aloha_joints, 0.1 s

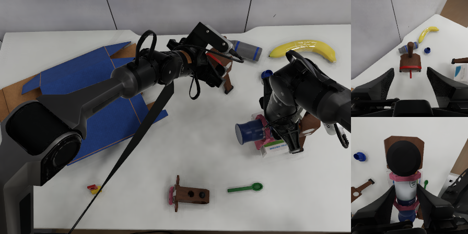R joints 25 93 -59 -9 58 107, 273 -204 145, 6 -8 -100, -97 -25 -4, 49. L joints -38 123 -90 -12 16 17, 444 -62 143, 50 -49 -71, -70 -72 1, 82. Camera -11 -21 851, 40 5 -92, 1 -100 -5
[-0.660, 2.144, -1.568, -0.202, 0.273, 0.293, 0.82, 0.445, 1.617, -1.023, -0.156, 1.013, 1.860, 0.49]

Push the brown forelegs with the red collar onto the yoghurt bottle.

[-0.661, 2.151, -1.559, -0.187, 0.254, 0.280, 0.83, 0.418, 1.619, -1.020, -0.180, 1.046, 1.937, 0.05]
